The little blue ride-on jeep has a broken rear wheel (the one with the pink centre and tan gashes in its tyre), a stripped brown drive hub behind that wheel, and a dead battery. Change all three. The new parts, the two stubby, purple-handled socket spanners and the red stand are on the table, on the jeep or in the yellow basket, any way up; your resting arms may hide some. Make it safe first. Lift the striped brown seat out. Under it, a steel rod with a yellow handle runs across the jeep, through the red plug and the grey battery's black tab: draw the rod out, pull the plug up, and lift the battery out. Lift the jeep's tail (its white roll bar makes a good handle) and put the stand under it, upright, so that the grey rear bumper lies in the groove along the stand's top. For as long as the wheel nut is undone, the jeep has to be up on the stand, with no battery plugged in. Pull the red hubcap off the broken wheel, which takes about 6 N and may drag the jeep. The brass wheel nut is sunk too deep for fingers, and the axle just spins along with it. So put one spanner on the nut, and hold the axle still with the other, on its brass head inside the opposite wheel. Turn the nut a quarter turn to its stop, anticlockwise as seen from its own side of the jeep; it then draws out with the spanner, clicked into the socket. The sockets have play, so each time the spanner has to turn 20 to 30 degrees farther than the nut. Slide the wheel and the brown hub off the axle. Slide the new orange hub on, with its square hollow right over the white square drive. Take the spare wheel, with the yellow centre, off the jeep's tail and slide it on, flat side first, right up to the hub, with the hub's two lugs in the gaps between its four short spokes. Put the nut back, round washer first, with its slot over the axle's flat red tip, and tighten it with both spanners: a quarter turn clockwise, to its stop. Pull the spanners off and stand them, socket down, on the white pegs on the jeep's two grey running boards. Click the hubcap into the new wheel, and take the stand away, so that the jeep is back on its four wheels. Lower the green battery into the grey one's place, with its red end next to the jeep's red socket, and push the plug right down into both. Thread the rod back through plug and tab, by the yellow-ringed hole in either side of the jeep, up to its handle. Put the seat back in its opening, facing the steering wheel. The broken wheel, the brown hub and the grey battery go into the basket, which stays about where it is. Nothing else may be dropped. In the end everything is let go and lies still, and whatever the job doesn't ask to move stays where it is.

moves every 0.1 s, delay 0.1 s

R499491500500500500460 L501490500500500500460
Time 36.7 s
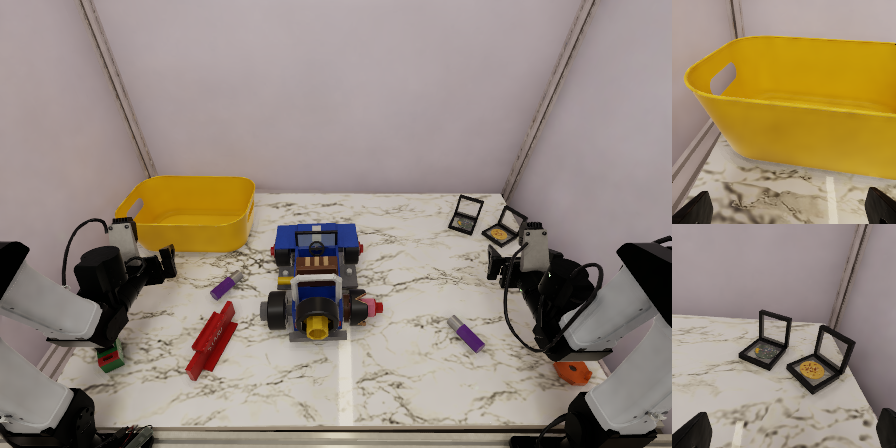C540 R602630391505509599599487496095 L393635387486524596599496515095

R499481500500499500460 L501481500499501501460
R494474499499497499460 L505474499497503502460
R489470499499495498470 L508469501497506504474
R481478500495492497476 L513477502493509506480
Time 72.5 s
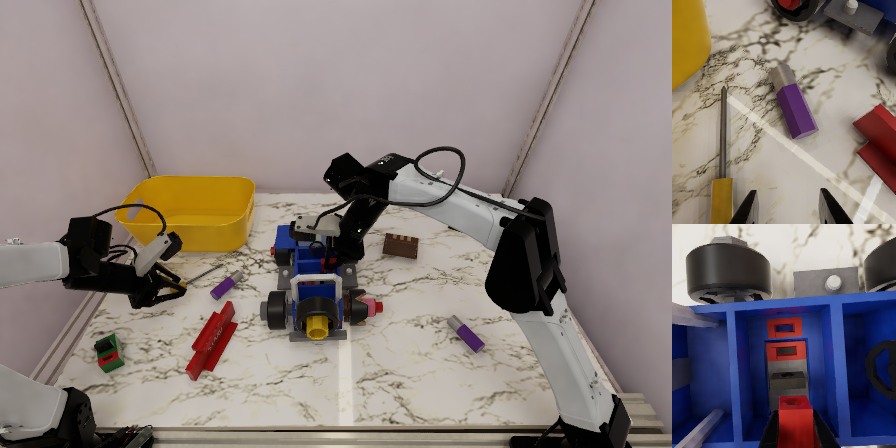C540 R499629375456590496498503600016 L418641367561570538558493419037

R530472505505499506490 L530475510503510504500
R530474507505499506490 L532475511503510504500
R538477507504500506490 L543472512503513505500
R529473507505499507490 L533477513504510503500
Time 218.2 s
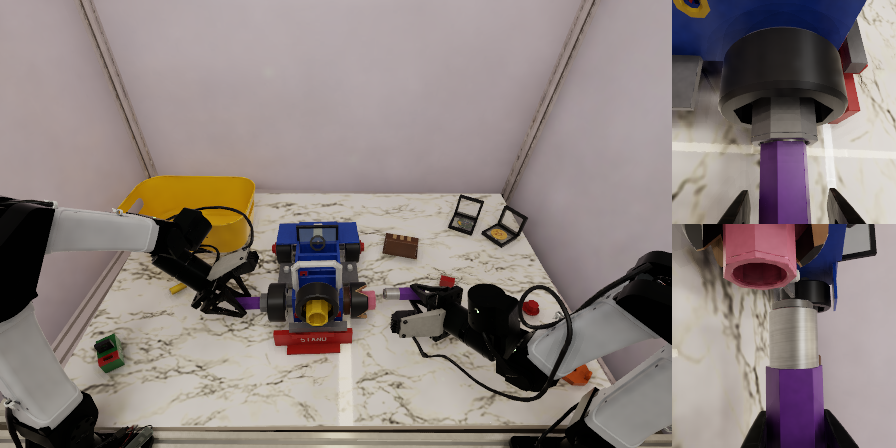C540 R543639366446531579500407536029 L451646358571570488505479402048

R514522490483498489490 L492468511503500499500
R514521490482498489490 L495471511504501499500
R513516491482498490490 L496477508503502499500
R513513491482498491490 L497484506503502500500
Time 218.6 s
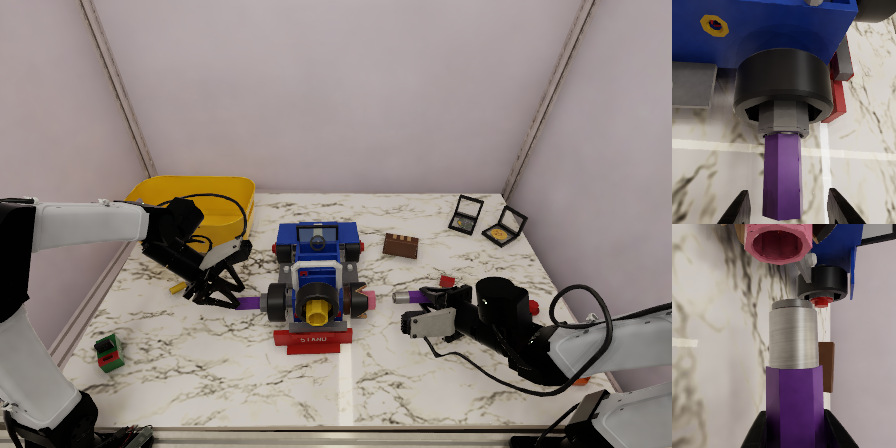C540 R548641364449543575493412546029 L449638359571570489506479402048

R513514490482498491490 L498487506503502500500
R515515487480499491490 L499490507504501499500
R516515486479499491490 L499491508505501499500
R517513485477499492490 L500492509505501499500
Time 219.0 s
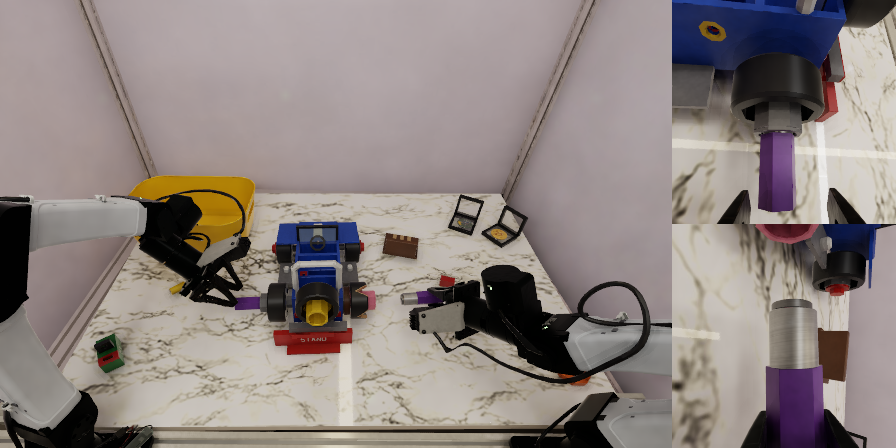C540 R552641363452554569490418557029 L448637359571570488505478403048

R519512485476500493490 L500492509505501499500
R520514482474500494490 L500492509505501499500
R522514480473501494490 L500492509505501499500
R523514477471502496490 L500492510506501499500
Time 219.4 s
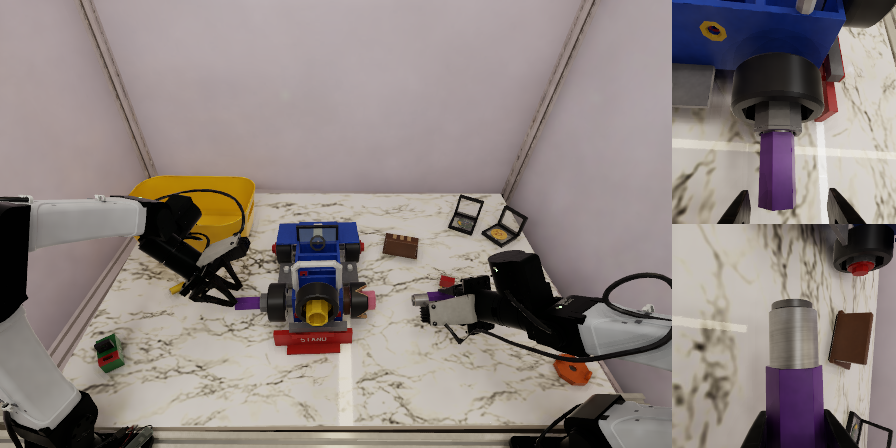C540 R559641362456567561489429570029 L448637359571570488505477403048

R524512475469503497490 L501492510506501499500
R525512474468504500490 L501492510506501499500
R525512472467505501490 L501492510506501499500
R524515470466506504490 L500492509505501499500
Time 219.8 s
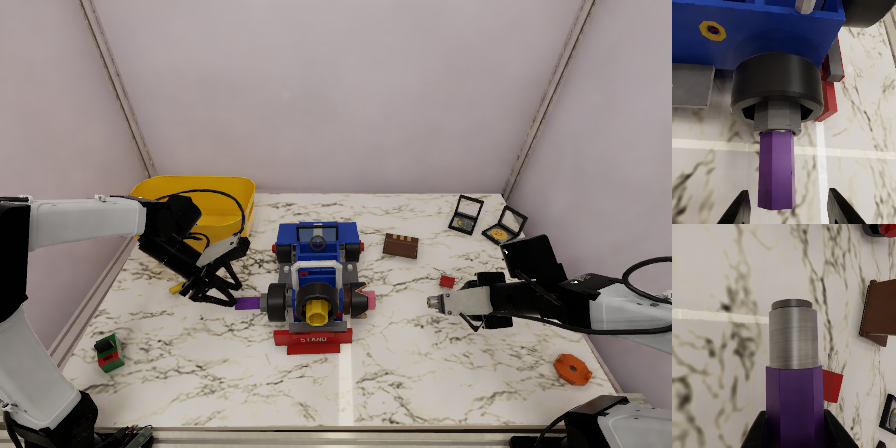C540 R567641361461578549496445583029 L448637359571570488505478403048

R522517468465506505490 L500493509505501499500
R520517468466507507490 L501493509505501499500
R517515469467508509490 L501493510506501499500
R513514470470508511490 L501492510506501499500
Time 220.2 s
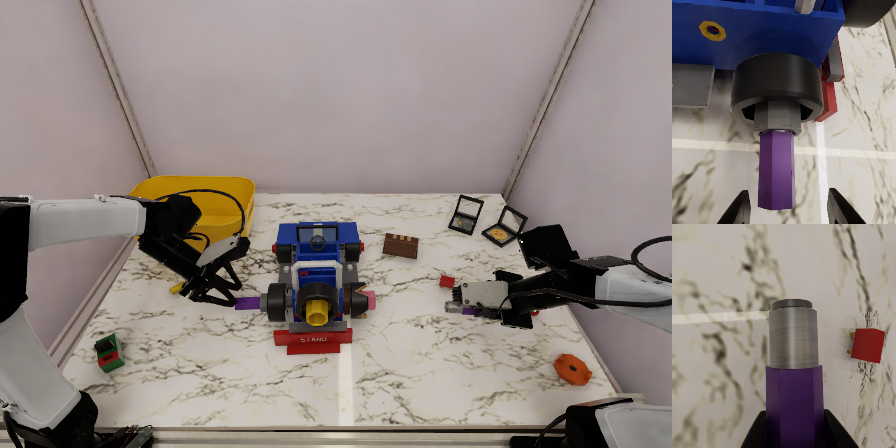C540 R576645357462586534508467594029 L448637359571570488505478403048

R510513472472508512490 L501492509505501499500
R506512474475506512490 L500493509505501499500
R503511476478505512490 L500493509505501499500
R499511479482503510490 L501493509505501499500
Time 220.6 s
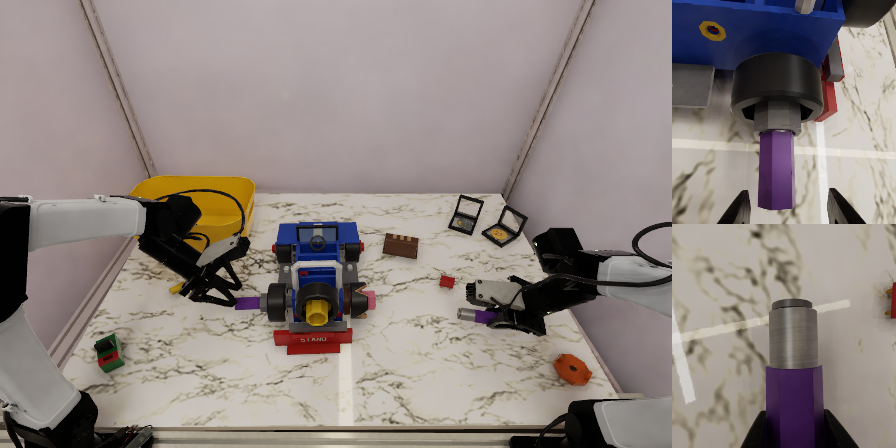C540 R582648354459588524520483597029 L448637359571570488505478403048

R496512481484502509490 L501493509505501499500
R493513482487500508490 L501493510505501499500
R493515482488499507490 L501493509505501499500
R492515483489499506490 L501493509505501499500
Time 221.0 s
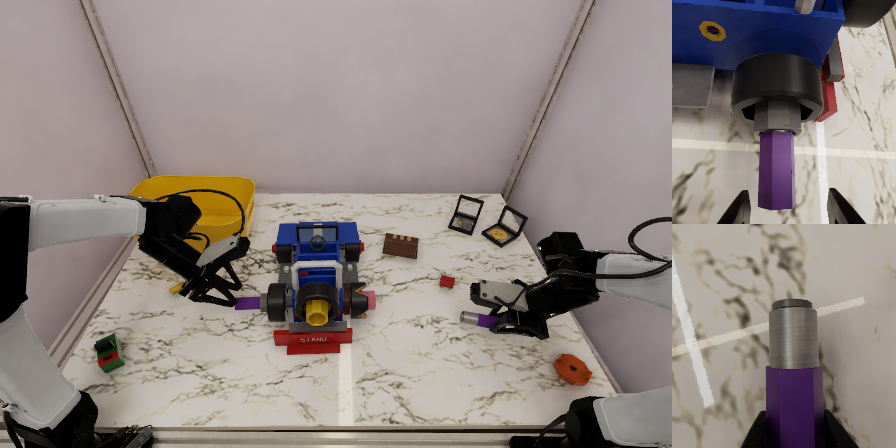C540 R583651354456588520524490597029 L448637359571570488505478403048

R492514482490499505490 L501493510505501499500
R492514482490499505490 L500493510505501499500
R492514482490499505490 L501493510505501499500
R492515482490499505490 L501492510506501499500
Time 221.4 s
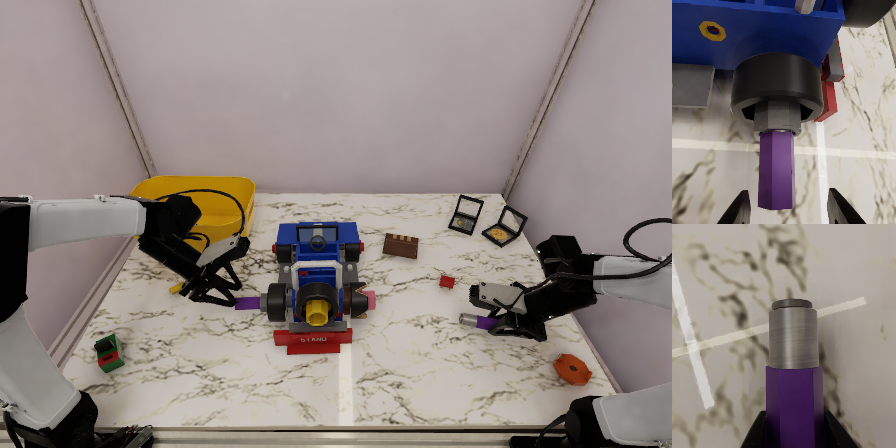C540 R583653354456588520524490597029 L448637359571570488505478403048

R492515482489499505490 L501492510506501499500
R492514482489499505490 L501493510505501499500
R492511482490499505490 L501493509505501499500
R492509481490499505490 L501493509505501499500
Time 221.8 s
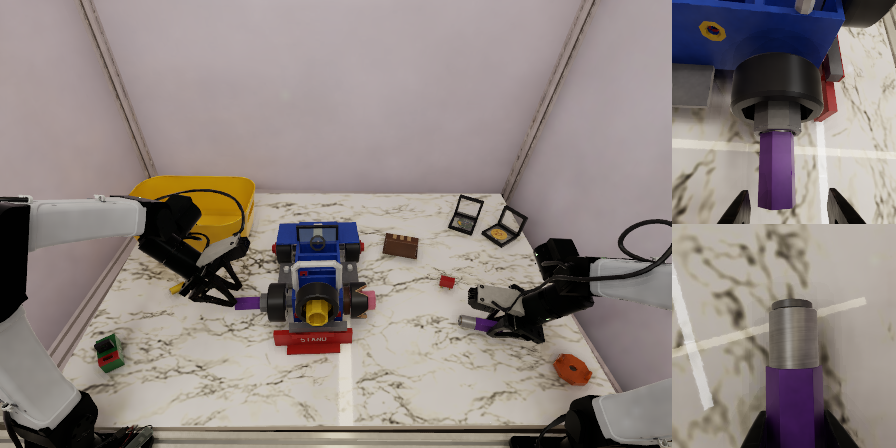C540 R583655354456588520524490597029 L448637359571570488505478403048

R492508481490499505490 L501493510505501499500
R492507481489499505490 L501493510505501499500
R492507481489499505490 L501493509505501499500
R492507480489499505490 L501493510505501499500
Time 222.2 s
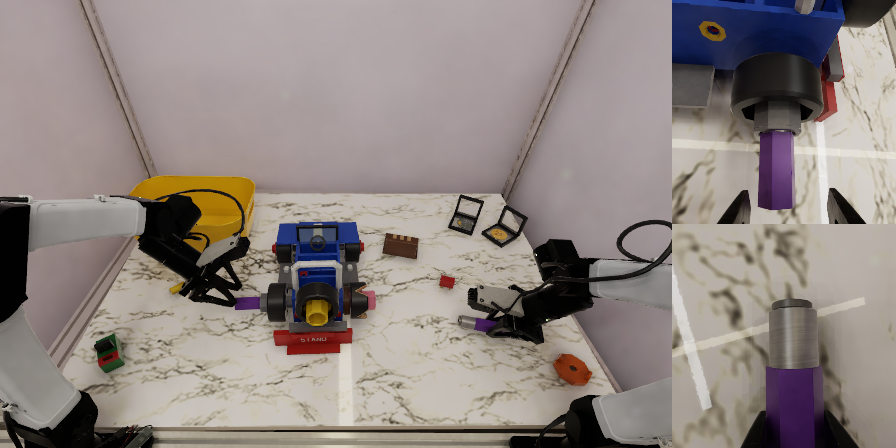C540 R583656354456588520524490597029 L448637359571570488505478403048

R492507480489499505490 L501493510505501499500
R492507481489499505490 L501493510505501499500
R492507480489499505490 L501493510505501499500
R492507480489499505490 L501493510506501499500
R492507481489499505490 L500494509505501499500
R492507480489499505490 L500496506503500500500
R492507480489499505490 L500497505
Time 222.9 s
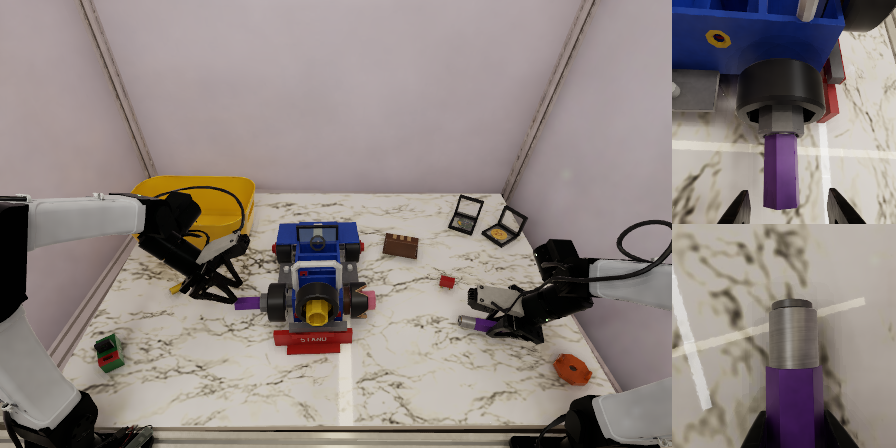C540 R583656354456588520524490597029 L448636360571570489504480402048

R492507480489499505490 L500497504
R492507480489499505490 L500498504
R492507480489499505490 L500498504
R493506481490499505490 L500498504
R495505483491499504490 L500498504
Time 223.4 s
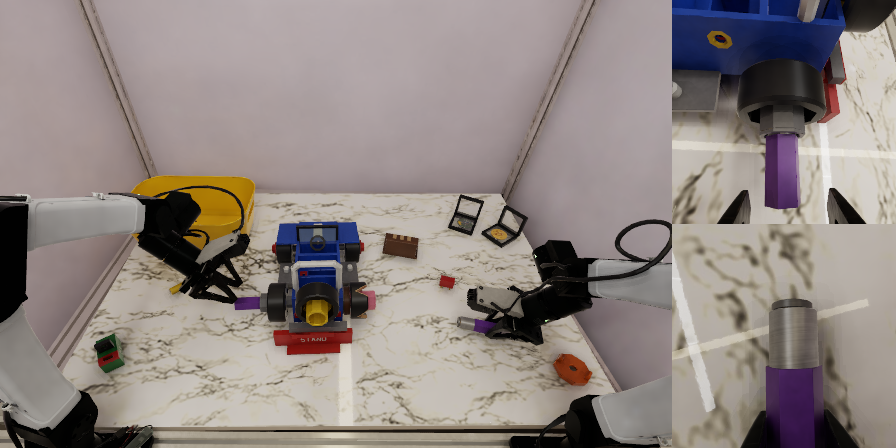C540 R582657352454587517524494597029 L448636360571570489504480402048

R497503487494499502490 L500498504
R498501491495499501490 L500498504
R498501492496499501490 L500499503
R499501493496499501490
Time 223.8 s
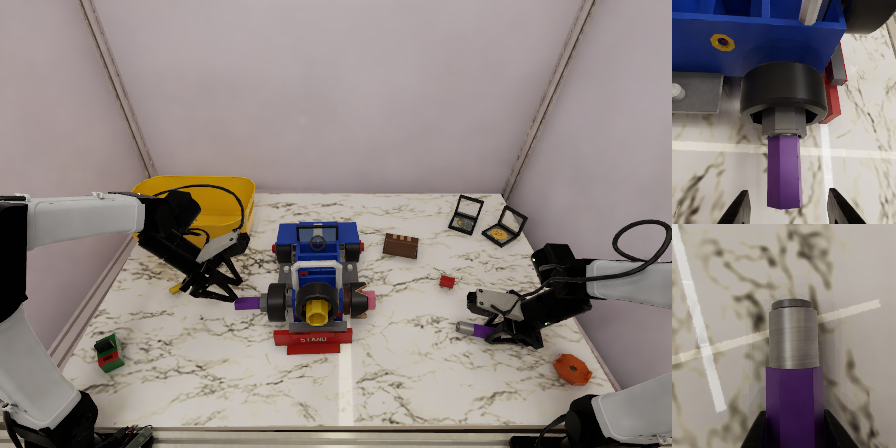C540 R582657351453587514524497597029 L449635361571570489504480402048

R499501494497500501490
R499501494497499501490
R499500494
R499500494
R499500494
R499500494
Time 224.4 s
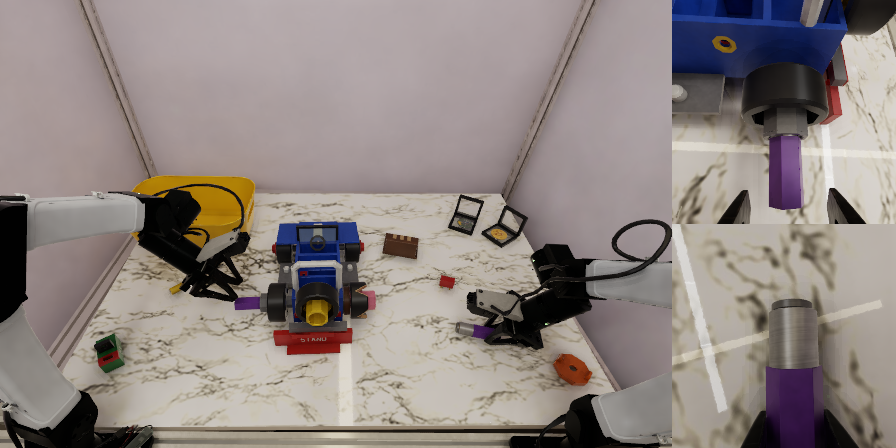C540 R581657351452587514524498597029 L449635361571570490504481402048

R499500494
R500500495
R500500497
hold
